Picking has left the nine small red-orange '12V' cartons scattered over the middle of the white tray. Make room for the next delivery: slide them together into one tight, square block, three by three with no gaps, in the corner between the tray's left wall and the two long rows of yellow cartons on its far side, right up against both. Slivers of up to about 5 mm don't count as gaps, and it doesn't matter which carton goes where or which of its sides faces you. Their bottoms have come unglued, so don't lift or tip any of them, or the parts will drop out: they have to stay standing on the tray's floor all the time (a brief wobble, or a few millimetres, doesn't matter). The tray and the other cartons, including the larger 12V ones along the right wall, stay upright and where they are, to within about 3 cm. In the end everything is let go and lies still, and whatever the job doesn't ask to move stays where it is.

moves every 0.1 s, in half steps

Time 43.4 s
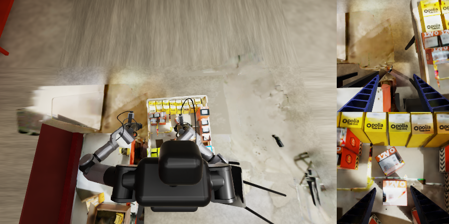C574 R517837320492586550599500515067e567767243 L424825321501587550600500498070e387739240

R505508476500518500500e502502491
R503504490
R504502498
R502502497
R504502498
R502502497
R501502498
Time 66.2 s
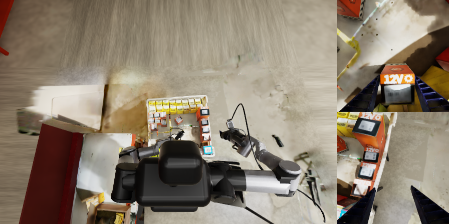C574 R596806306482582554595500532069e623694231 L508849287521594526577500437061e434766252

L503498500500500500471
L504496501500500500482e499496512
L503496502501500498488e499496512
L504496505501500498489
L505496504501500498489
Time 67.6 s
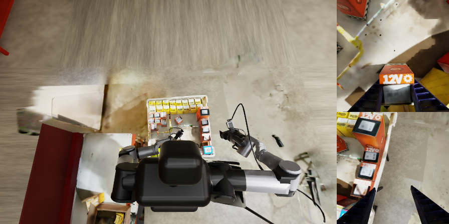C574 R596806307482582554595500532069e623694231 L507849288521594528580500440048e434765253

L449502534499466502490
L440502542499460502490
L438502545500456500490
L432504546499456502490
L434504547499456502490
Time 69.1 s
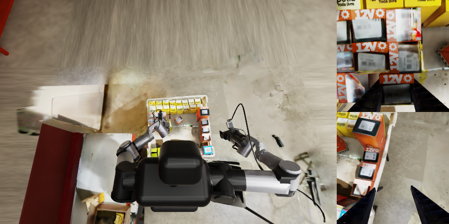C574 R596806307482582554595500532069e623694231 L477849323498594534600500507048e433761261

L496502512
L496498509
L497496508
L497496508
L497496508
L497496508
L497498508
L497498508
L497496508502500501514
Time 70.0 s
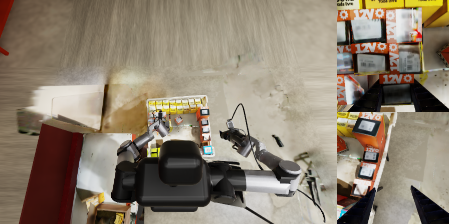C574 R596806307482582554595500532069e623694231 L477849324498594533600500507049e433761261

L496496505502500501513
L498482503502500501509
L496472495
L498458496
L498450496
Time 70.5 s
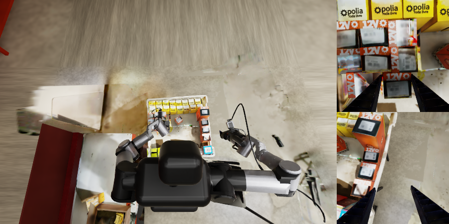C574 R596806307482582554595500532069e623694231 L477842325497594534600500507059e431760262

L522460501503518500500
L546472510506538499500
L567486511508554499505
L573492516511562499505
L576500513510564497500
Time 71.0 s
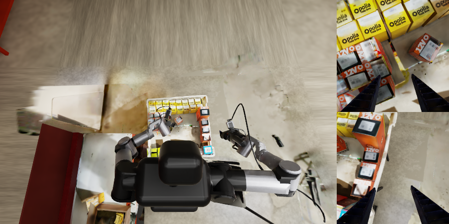C574 R596806307482582554595500532069e623694231 L492836328515591539594499465063e431757267

L572504515510564497500
L571508516508562496500
L569512515509560494500
L551512512506544495500
L531514506501528498500
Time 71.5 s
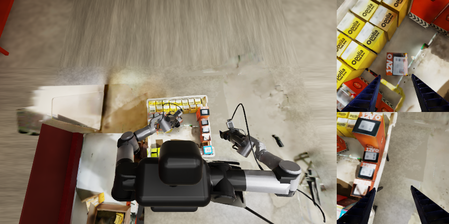C574 R596806307482582554595500532069e623694231 L510837332538587532565500424063e435752273

L512510501500514500500
L501506498
L496506495
L496506495
L496506495
L496506495
L498504496
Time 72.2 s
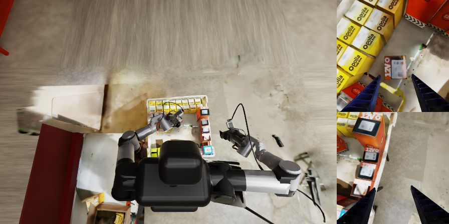C574 R596806307482582554595500532069e623694231 L511837333540586531562500421063e436752274

L497502498
hold
hold
hold
hold
L501514498
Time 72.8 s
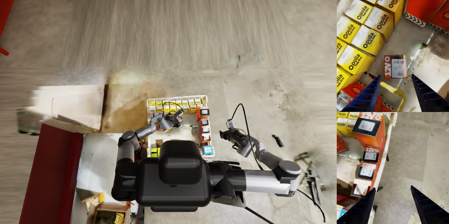C574 R596806307482582554595500532069e623694231 L510838332539587531562500421063e437752274

L500528500
L500544497
L500552500
L498544499
L497530500
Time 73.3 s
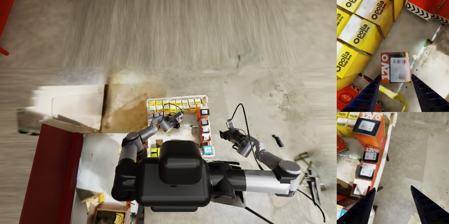C574 R596806307482582554595500532069e623694231 L510847332540587531562500421063e441754273

L500512500500498500472
L503502500500498500472
L502498501500500500483
L503498500500500500489
L503498500500500500490
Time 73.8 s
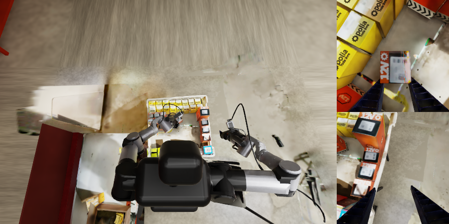C574 R596806307482582554595500532069e623694231 L510849332539587531562500422045e442754272

L502498501500500500491
L503498502500500500491
hold
hold
hold
L498496496501494498490
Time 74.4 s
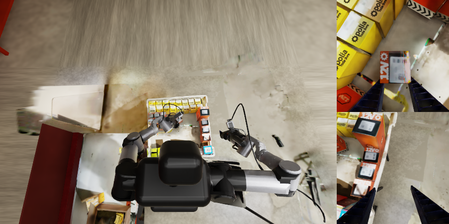C574 R596806307482582554595500532069e623694231 L510849332539587531562500422045e443754272

L496496489501488498490
L491498478500474500490
L488498473500464500490
L488498460500454497490
L484500455500446497490
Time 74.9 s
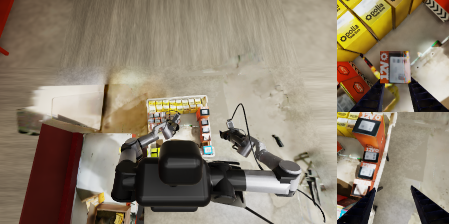C574 R596806307482582554595500532069e623694231 L506849326526587543584501447044e440760264

L484500452500444497490
L481498455500442497490e515524454
L478500460498444499490e518516466
L477500465500448500490
L479500474500456500490
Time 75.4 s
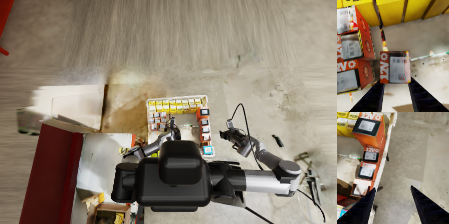C574 R596806307482582554595500532069e623694231 L499849317502587550600500494044e443766253

L479500481498464499490
L469500488500480500490e483500502
L459502488500494500490e460496507
L457500497
L464500495
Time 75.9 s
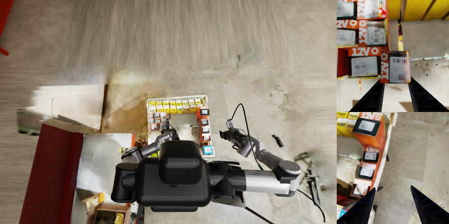C574 R596806307482582554595500532069e623694231 L491849314496587550600500507044e439766251

L466500494
L461500495
L460500497e460492502
L460500497e462492504
L467500500
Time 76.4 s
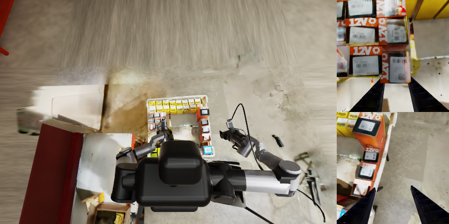C574 R596806307482582554595500532069e623694231 L483849313497587550600500507044e431766251

L474500498
L484500498
L490502500
L493502500
L493502500
L492502501
L492502501
L493502500
L493500500
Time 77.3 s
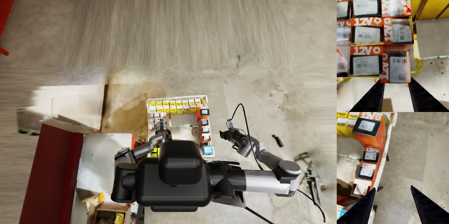C574 R596806307482582554595500532069e623694231 L480849313498587550600499506044e428765250

L497500500499500502514
L500500500499500502513
L502506494500498500509
L508512486
L508520476
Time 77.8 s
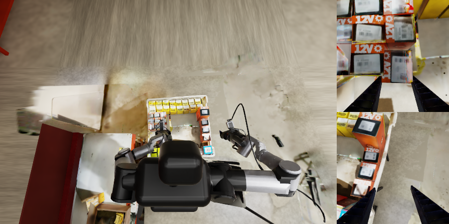C574 R596806307482582554595500532069e623694231 L480850312496586550600500507056e428766249

L507524468
L508516476499502502468
L507508488498502499468
L500504507500500500480
L488504519500500503495
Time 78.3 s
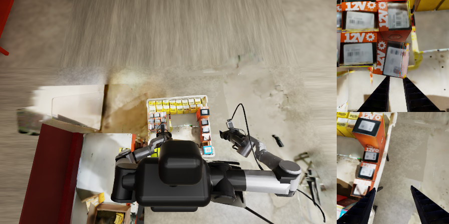C574 R596806307482582554595500532069e623694231 L482852309498587550600498506027e429766248

L485502526
L482502529
L481502528
L479502524
L490500513e496494515
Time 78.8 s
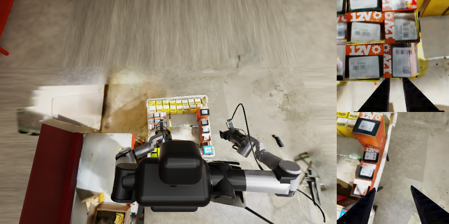C574 R596806307482582554595500532069e623694231 L479853313496587549600500507026e430765250

L501496508e497494513
L502496507
L502496507
L502496504
L502498504
L502498504
L502498504
L502498494
L504498485
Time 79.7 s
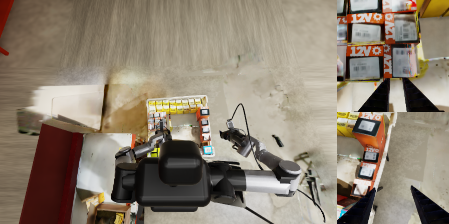C574 R596806307482582554595500532069e623694231 L479853314496587550600500507026e429765252

L504478478
L505460474
L503436472495500496500
L499420472492500497500
L486416479491500498540
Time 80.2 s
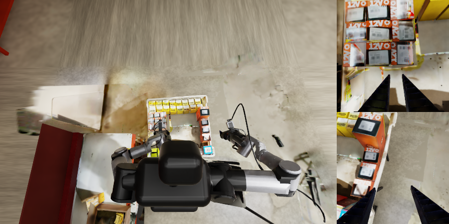C574 R596806307482582554595500532069e623694231 L477838308495588548600501507032e422763250

L479422479488502496540
L475446486488502496540
L479468489490500497533e478492496
L489488491494500498521e492500491
L500498493497500498509
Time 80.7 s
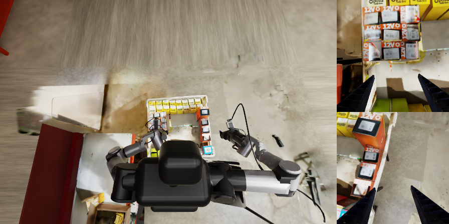C574 R596806307482582554595500532069e623694231 L471828307496591541600501507089e416760251

L504502491
L505502494
L505502494
L505504494
L504502495
L504502495
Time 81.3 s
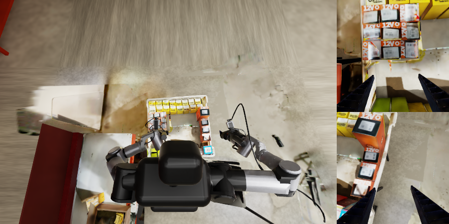C574 R596806307482582554595500532069e623694231 L471828306497591541600500507090e416761251

L502502497
hold
hold
hold
hold
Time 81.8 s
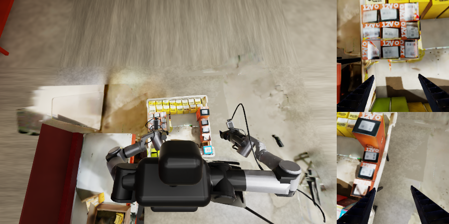C574 R596806307482582554595500532069e623694231 L472828306497591540600500507090e416761251

hold
hold
hold
hold
hold
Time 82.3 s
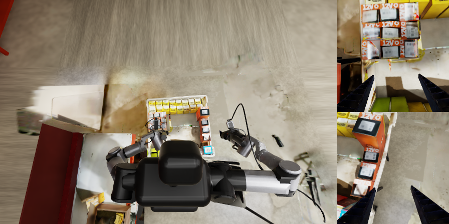C574 R596806307482582554595500532069e623694231 L472828306497591540600500507090e416761251

hold
hold
hold
hold
hold
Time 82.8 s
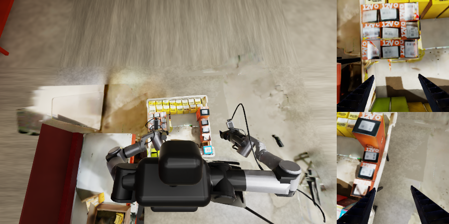C574 R596806307482582554595500532069e623694231 L472828306497591540600500507090e416761251

done
